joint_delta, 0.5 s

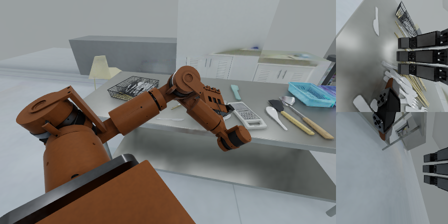R joints 109 -81 -140 -45 -98 95 148, 501 -437 -225, 58 13 -80, -15 99 5, 114, tips -129 -30 147, -227 -163 111, -204 -195 108, -176 -221 95. L joints -18 96 -133 72 -37 -116 78, 661 471 22, -7 28 -96, -21 93 29, 26, tips -133 66 123, -124 97 122, -99 121 121, -74 145 110. Torso joints 385. Base. Head 53 35. Camera 57 44 513, 50 65 -57, 80 -60 0

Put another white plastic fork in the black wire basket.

Rt500500500i501500500m501500501r500500500 L513490484519529476498499t497502497i500500500m500500500r500500500 B500500500 E499500
